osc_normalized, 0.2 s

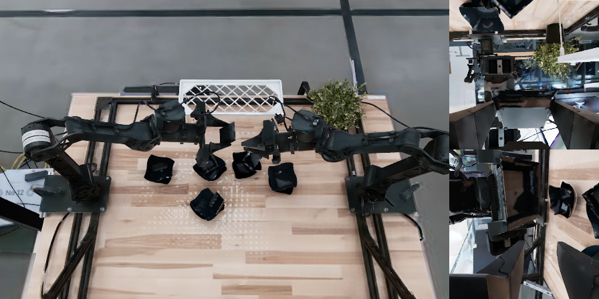R 87 -53 207, 3 96 -27, 0 -27 -96, 26. L 127 5 204, 9 -97 -24, 100 8 4, 60. Camera -303 10 1049, 41 0 -91, 0 -100 0

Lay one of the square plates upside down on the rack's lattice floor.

[-0.002, -0.106, -0.232, -0.391, -0.030, -0.005, 0.36, 0.261, -0.089, -0.050, 0.278, -0.035, 0.049, -0.21]
